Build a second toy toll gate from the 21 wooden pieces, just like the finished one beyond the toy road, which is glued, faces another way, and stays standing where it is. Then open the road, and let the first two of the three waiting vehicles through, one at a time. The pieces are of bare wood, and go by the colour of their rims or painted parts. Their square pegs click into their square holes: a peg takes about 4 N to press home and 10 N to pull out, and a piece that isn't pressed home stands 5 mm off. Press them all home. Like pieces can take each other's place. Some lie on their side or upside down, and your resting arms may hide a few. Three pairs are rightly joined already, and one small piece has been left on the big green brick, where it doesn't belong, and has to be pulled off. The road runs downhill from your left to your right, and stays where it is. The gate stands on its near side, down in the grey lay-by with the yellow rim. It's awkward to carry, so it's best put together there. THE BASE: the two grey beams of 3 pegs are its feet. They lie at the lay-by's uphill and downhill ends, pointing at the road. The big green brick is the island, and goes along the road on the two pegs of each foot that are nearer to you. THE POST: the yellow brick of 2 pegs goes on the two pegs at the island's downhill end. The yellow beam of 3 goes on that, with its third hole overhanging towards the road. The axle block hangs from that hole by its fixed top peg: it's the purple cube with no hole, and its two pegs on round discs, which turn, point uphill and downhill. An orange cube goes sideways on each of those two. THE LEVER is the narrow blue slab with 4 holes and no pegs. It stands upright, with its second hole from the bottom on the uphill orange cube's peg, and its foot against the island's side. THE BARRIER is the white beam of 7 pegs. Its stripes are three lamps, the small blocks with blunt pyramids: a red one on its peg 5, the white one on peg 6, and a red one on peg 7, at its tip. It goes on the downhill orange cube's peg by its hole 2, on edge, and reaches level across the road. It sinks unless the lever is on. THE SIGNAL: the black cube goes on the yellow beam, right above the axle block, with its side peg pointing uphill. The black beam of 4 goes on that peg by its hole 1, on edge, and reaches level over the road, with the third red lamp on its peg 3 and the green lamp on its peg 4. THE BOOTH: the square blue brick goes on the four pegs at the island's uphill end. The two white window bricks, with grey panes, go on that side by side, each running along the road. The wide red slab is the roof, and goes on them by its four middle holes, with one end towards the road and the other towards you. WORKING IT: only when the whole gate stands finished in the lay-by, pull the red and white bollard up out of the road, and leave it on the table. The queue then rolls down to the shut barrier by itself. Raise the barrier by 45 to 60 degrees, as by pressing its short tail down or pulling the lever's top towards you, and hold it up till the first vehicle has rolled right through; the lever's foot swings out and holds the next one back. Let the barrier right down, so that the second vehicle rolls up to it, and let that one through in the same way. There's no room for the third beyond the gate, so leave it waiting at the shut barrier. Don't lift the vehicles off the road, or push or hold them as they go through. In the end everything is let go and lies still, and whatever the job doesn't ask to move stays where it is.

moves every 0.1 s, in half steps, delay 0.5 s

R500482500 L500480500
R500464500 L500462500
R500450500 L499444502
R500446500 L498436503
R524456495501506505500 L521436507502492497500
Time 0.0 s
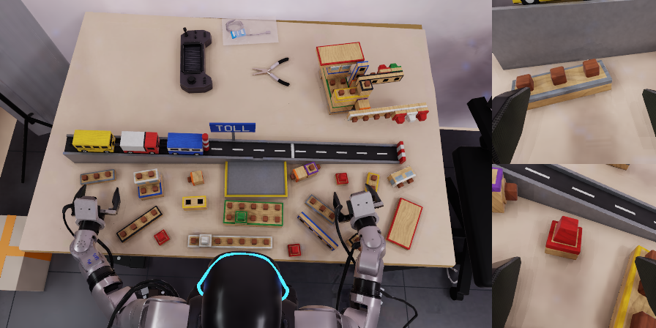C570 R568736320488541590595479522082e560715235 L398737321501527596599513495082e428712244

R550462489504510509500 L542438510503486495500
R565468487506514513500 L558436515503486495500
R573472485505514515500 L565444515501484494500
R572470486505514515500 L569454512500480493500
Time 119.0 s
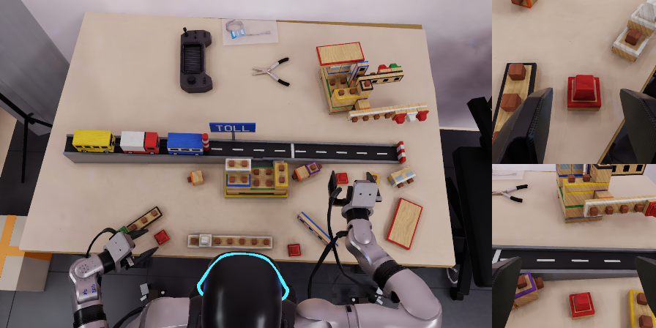C570 R561709323503526596600499497081e575673244 L438734284571550549557500418049e424702221

L496498500
hold
hold
hold
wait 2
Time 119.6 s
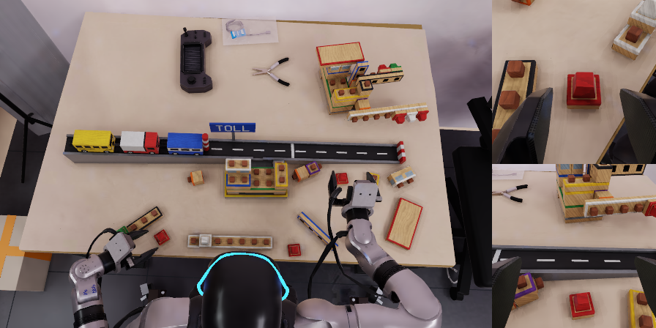C570 R561709323503526596600499497081e575673244 L437734284571550550557500418049e424702221

L507516504
L513528510
L519536511
L517530507
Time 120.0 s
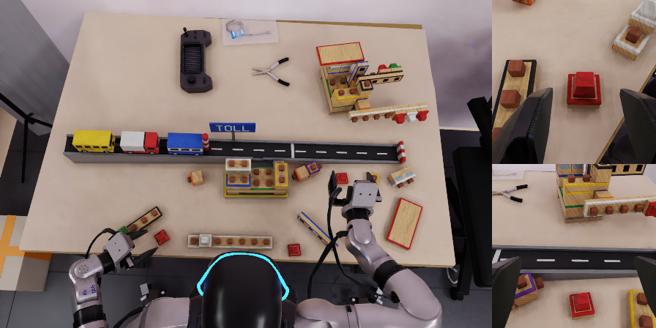C570 R561709323503526596600499497081e575673244 L437734284571550549557500418049e424702221

L513526505
L512522507
L512520507
L511518504
L510514503
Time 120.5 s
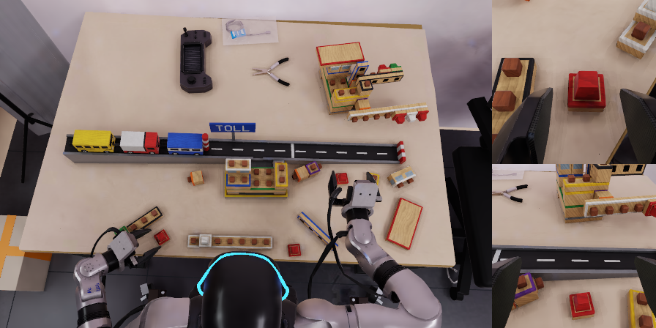C570 R561709323503526596600499497081e575673244 L439738285571550550557500418049e425704222

L510514503
L511516504
L510512503
L508508502
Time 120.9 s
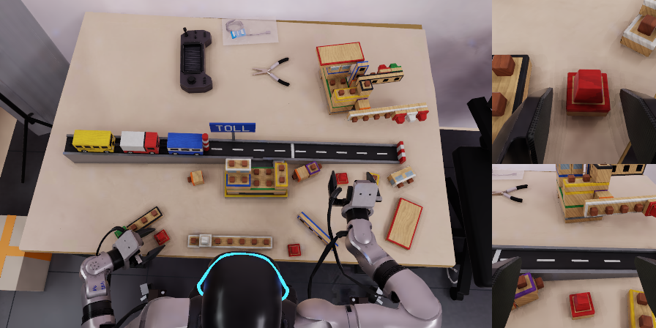C570 R561709323503526596600499497081e575673244 L441741286571550550558500418049e425706223

L506504501500502500460
L505502503500502500460
L506502501500500500465
L504502500500500500470
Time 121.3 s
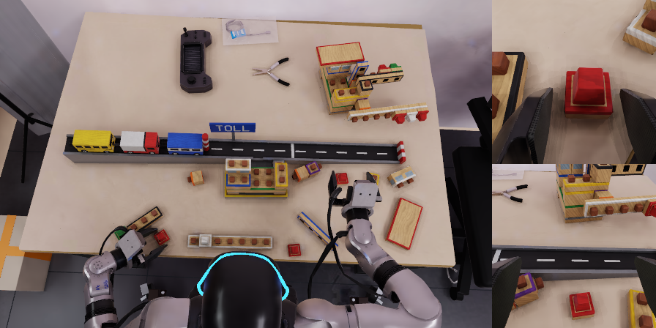C570 R561709323503526596600499497081e575673244 L442743287571550550558500418049e426707224

L504502500500500500470
L503502499500502500470
hold
hold
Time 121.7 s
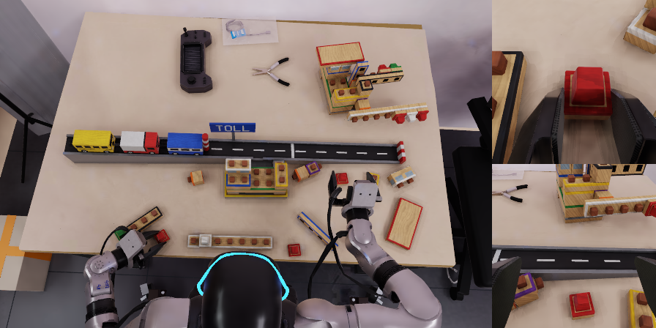C570 R561709323503526596600499497081e575673244 L442743287571550550557500418031e426707224

hold
hold
L508470498500508500490
L519438495500516500490
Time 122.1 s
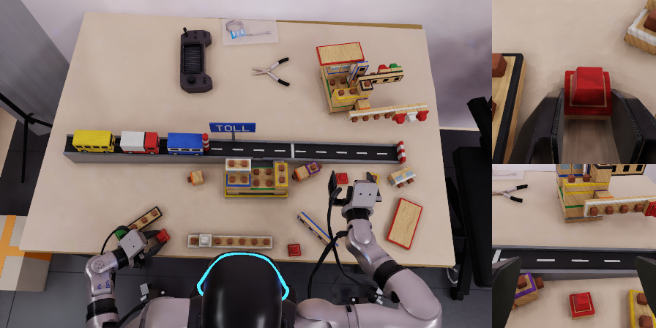C570 R561709323503526596600499497081e575673244 L442743287571550550557500418031e426707224

L538436494501532498490
L548452497504540498490
L551474495502544497490
L554482490500546496490
L536488493501530498490
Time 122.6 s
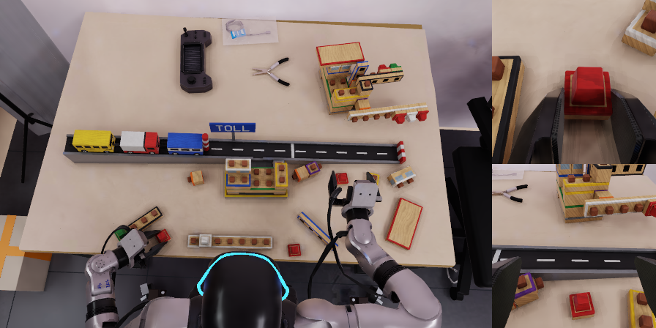C570 R561709323503526596600499497081e575673244 L443740287573551546554499416031e425706225

L530488492501526498490e486486524
L529488494501526498490e485482526
L533486496502528497490
L524490498500518496490
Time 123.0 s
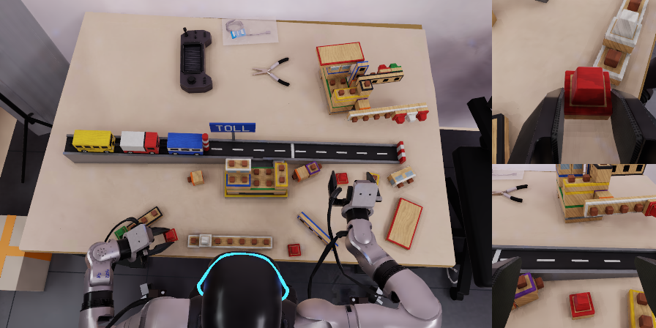C570 R561709323503526596600499497081e575673244 L452734286583550527531500405031e422703229

L518496497499516497490
L514498499501514498490
L514500499502516501490e492488523
L513504498502516501490e492486523
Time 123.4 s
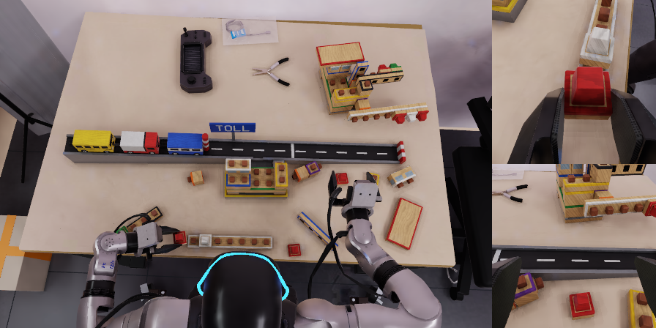C570 R561709323503526596600499497081e575673244 L457733285586549513516500401031e420702233

L515502497501514498490
L515500502502510497490
L508498502501506498490
L502496504
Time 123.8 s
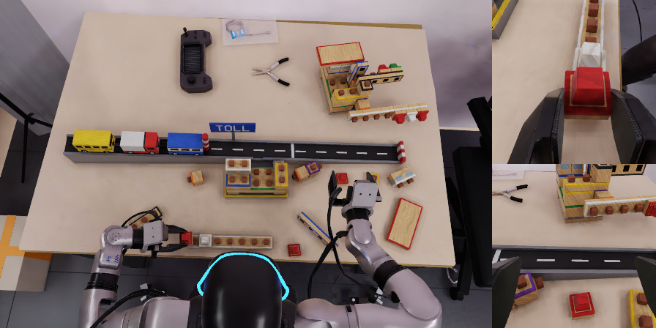C570 R561709323503526596600499497081e575673244 L460733284587549505506499400031e420703237

L499496502
L500496504
L500494504
L500494504
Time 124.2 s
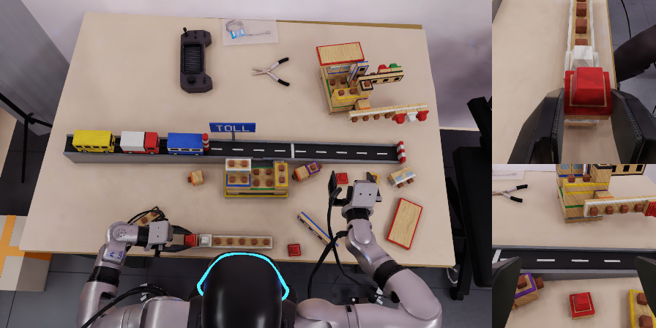C570 R561709323503526596600499497081e575673244 L463734284588548499499498400031e420702239

L499496502
L500496504
L500496504
hold
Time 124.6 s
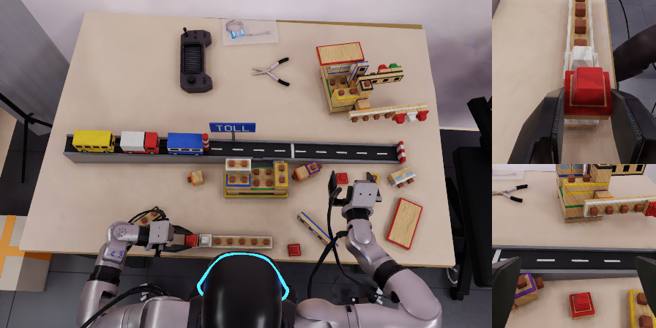C570 R561709323503526596600499497081e575673244 L463734283588548498499498400031e420702240

hold
hold
hold
hold
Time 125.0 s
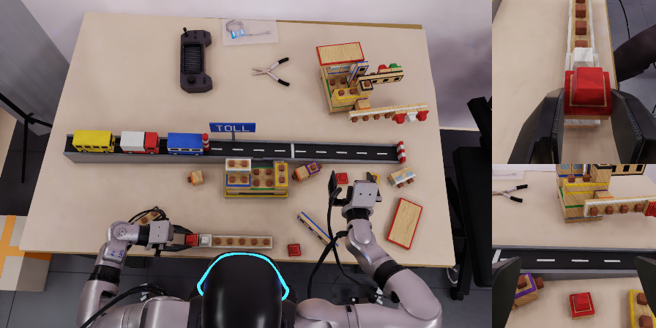C570 R561709323503526596600499497081e575673244 L463734284588548498499499400031e420702240

L499506497
L500512496501500503490
L502514497
L503516495
L503512495e495492504
L504508498e494488506
L505504496
L505502499
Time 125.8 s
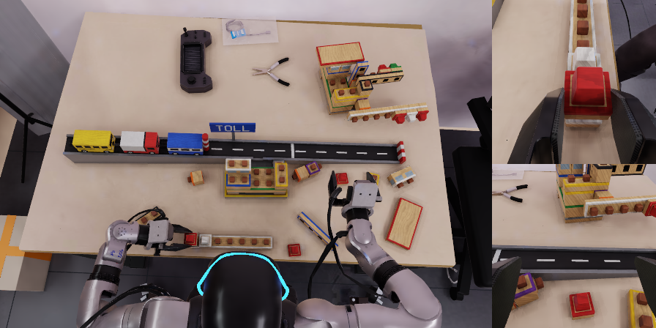C570 R561709323503526596600499497081e575673244 L462734284587549498499499400031e420702240

hold
hold
hold
hold
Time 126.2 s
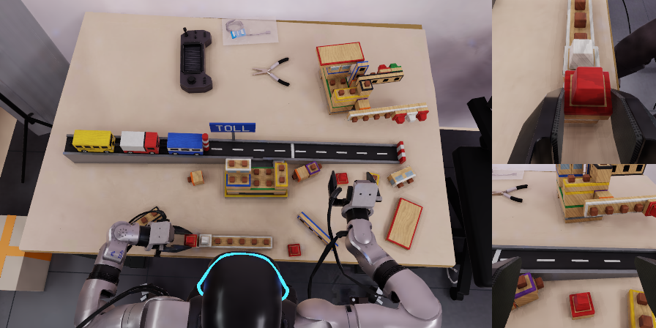C570 R561709323503526596600499497081e575673244 L463736283587549498498499400031e419701240

hold
L502500501
L501500503
L501504503
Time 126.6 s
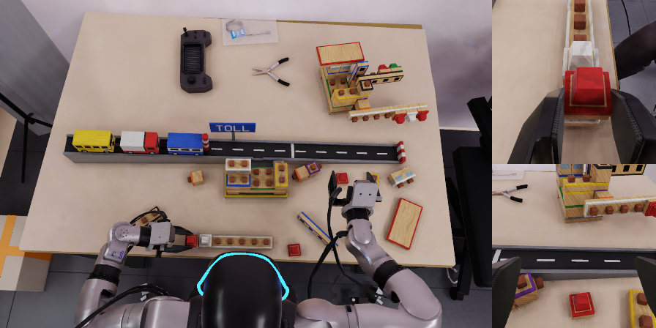C570 R561709323503526596600499497081e575673244 L463736283587549498498499400031e419701241

L500510500
L501512498
L501512498
L502514501e498496508
L503514499e498496508
L501510498
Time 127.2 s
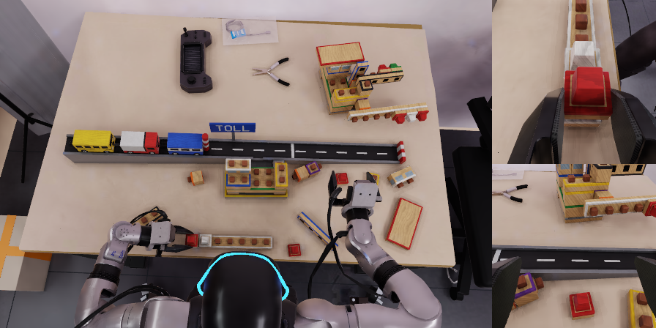C570 R561709323503526596600499497081e575673244 L463736284587549499499499400031e419701241

L501506498
L501504498
L501504498
L501504498
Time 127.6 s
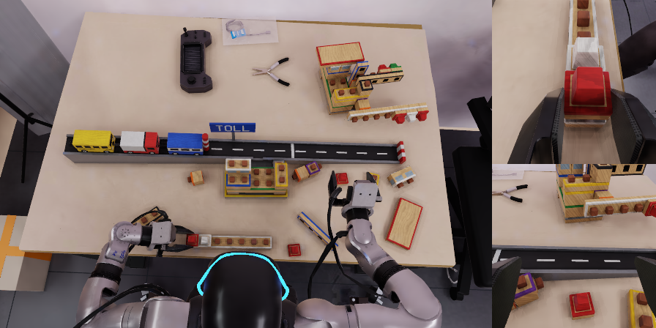C570 R561709323503526596600499497081e575673244 L463738284587549498498500400031e420701242

L501504498
L501504498
hold
hold
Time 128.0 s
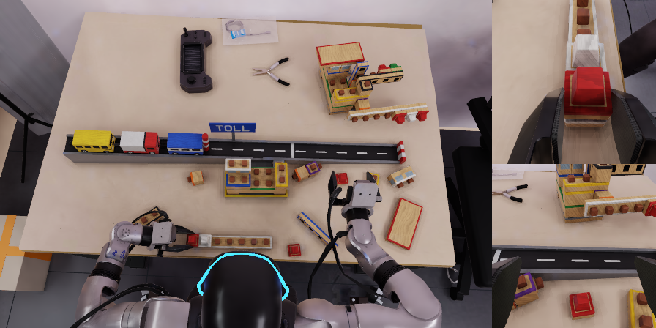C570 R561709322503526596600499497081e575673244 L463738284587549498498500400031e419701242

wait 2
L498506496497500501490
L496512495496498500490
L496512495
L496512495496500500490
L495516493493500500490
L497516494493498500490
L497514494493498500490
L496512495492498502490
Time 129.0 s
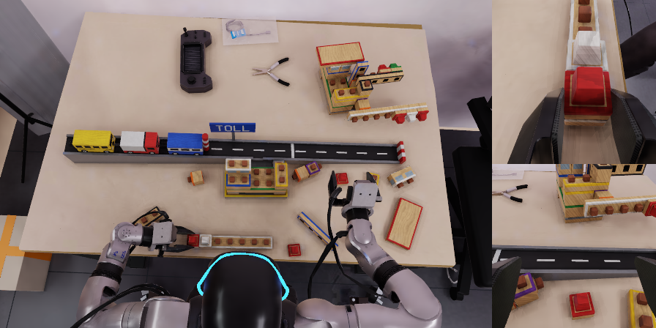C570 R561709322503526596600499497081e575673244 L463739284588548499499499400031e420702242

L496514495492496502490
L497514494494496503490
L496512495494496503490
L496512495494496503490
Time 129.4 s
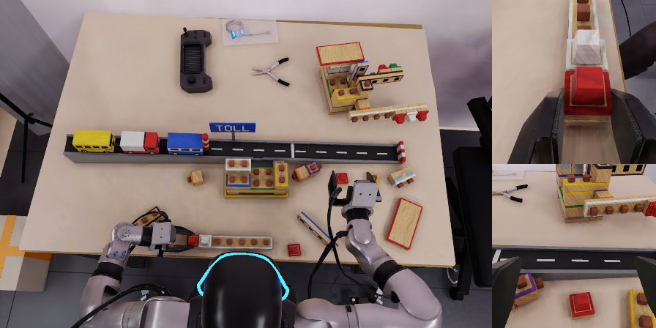C570 R561709322503526596600499497081e575673244 L463739284588547498498500400031e420702242

L496512495494496503490
L499504497497498501490
L502496501503500499490
L500498500503500499521
L501500498501500498521
L501498498501500498518
L500496500
L500494500
L501494503
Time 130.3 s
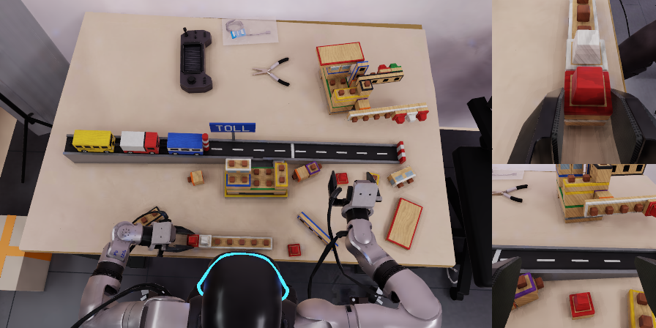C570 R561709322503526596600499497081e575673244 L463740284588547497497499400033e420703242

L501494503
L501494503
L501496503
hold
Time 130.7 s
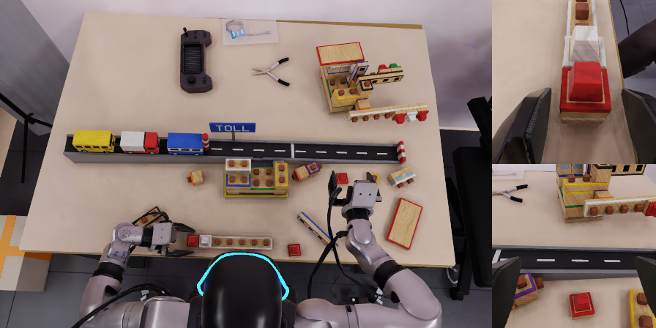C570 R561709322503526596600499497081e575673244 L463740283588547497497499400051e420703242

hold
hold
R493498489497486498474 L482476508501492498500
R483496477494472494474 L465452517501484498500
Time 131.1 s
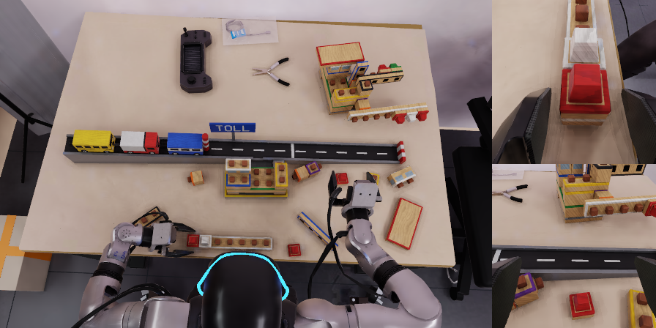C570 R561709322503526596600499497081e575673244 L464740283589546497497499400051e420703242

R485498478494476494486 L470456515501484498500
R477500475493472496500 L476458526503476495500
R473500471493466496500 L475456536506466494500
R475504463492460493500 L475460543506456494500
R471508462491458492500 L482466547506456494500
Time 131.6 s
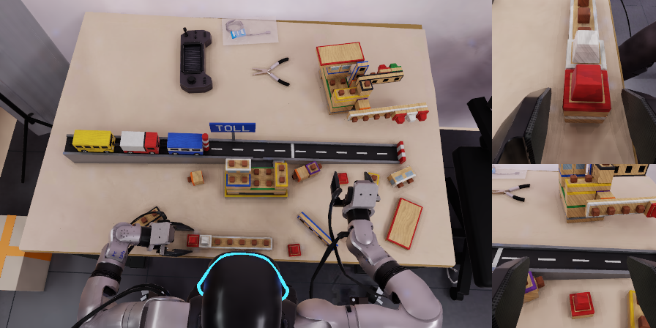C570 R561709321497528596600497504057e575671243 L460736284588547501501499400051e419701241

R474512462492458491500 L484472548506456494500
R478514462492460491500 L482474547506456494500
R479520460492460491500 L482476547506454494500
R479520460490460490500 L482476547506454494500
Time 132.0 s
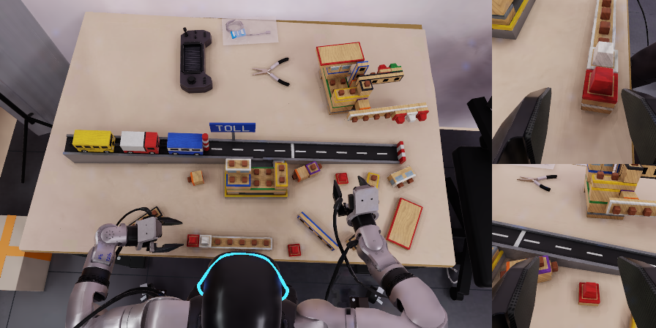C570 R557708316480532593597495523056e574666240 L456730289588545518519501402051e417696238

R479524460490460490500 L483476546506454494500
R481524461490460490500 L481478545505456496500
R481524461490460490500 L481478545503456495500
R480524459490460490500 L480478544503454495500
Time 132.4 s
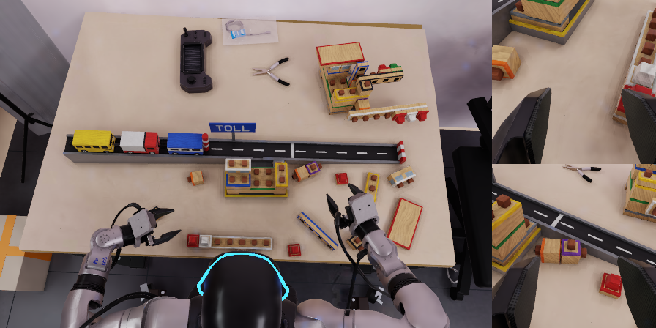C570 R552710310459537583588491548056e573663238 L453725297581541542544503410051e416693234

R480524459489458491500 L481480542504454493500
R479524460491458492500 L481480542505454496500
R480522463492460491500 L481480542505454496500
R480520463492460491500 L481478542505456496500
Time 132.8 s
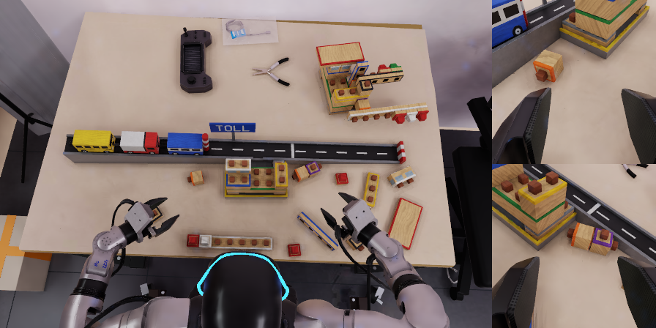C570 R547713303442544568572490569056e573664238 L451721305568537563566504425051e416692232

R478522462492460491500 L480480539503456495500
R481528461490460490500 L478482538503456495500
R481532461490460490500 L479486536501456494500
R481534461492460491500 L479486536503454495500
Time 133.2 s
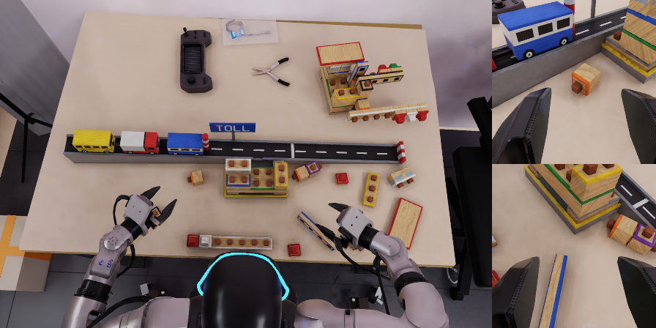C570 R543718296429551548551491585056e574665239 L448717312550533580584504446051e417693232

R481534464492462491500 L483490534500458496500
R486532469493466492500 L484496528499464497500
R489528475493472492500 L485498522499470497500
R493524480494480494500 L491504511498482499500
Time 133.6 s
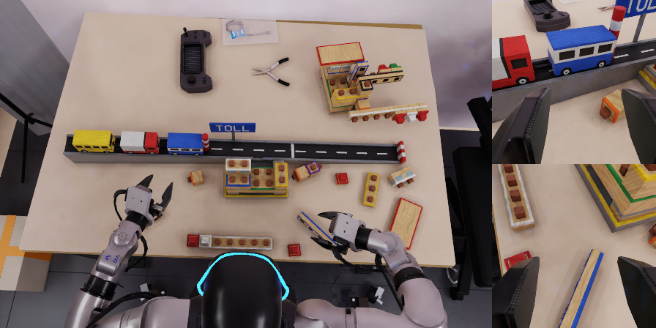C570 R539722289422557526527493596056e574669241 L445712320528528592596502471051e417696236

R493520484496484495500 L495504504499492502500
R494516487498488496500 L497504501
R494514490498488496500
R494514490497490498500
